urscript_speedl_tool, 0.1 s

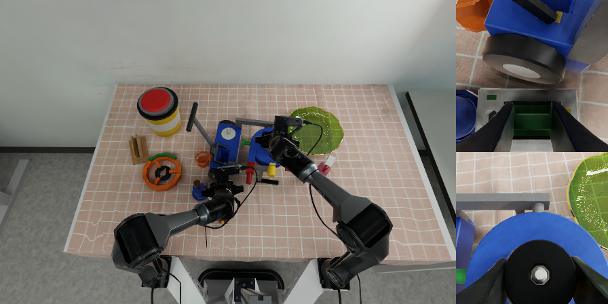R 151 765 460, 6 77 64, 99 3 -12, 48. L -40 873 323, -7 82 57, 99 1 11, 28. Camera 947, -2 88 47, 100 2 0

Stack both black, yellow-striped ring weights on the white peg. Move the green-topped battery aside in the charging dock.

speedl(in_tool([0.055, -0.003, -0.068, 0.00, 0.00, 0.00]), a=5) # right
rq_move(243) # right
speedl(in_tool([0.040, -0.003, -0.057, 0.00, 0.00, 0.00]), a=5) # left
rq_move(255) # left
